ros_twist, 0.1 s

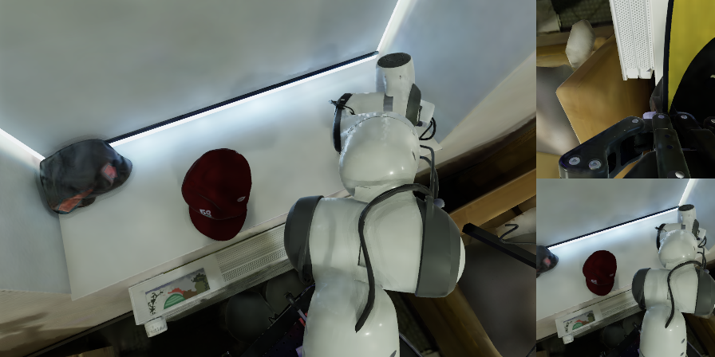R 293 -650 82, -37 -13 -92, 85 -45 -28, 3. Camera 224 -66 900, 30 -26 -92, -66 -75 0

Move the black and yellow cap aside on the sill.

twist: {linear: {x: 0.003, y: 0.002, z: -0.017}, angular: {x: 0.00, y: 0.00, z: 0.00}}
gripper: {position: 0.036}
